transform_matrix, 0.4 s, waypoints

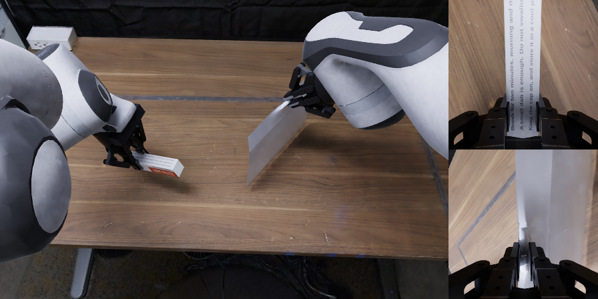R 560 -116 247, 36 49 -80, -51 -61 -60, 9. L 480 236 115, -7 -35 -93, -93 37 -7, 22. Camera 19 25 873, 54 1 -84, 2 -100 0
right matrix: 0.782 -0.510 0.359 0.560 -0.623 -0.613 0.486 -0.116 -0.028 -0.603 -0.797 0.247; gripper: 0.009
left matrix: -0.365 -0.928 -0.071 0.480 -0.863 0.366 -0.350 0.236 0.351 -0.066 -0.934 0.115; gripper: 0.022

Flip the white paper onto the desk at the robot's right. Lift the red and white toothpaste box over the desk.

right matrix: 0.803 -0.445 0.397 0.595 -0.596 -0.581 0.554 -0.157 -0.016 -0.681 -0.732 0.249; gripper: 0.000
left matrix: -0.305 -0.950 -0.068 0.490 -0.858 0.305 -0.414 0.191 0.414 -0.068 -0.908 0.119; gripper: 0.000
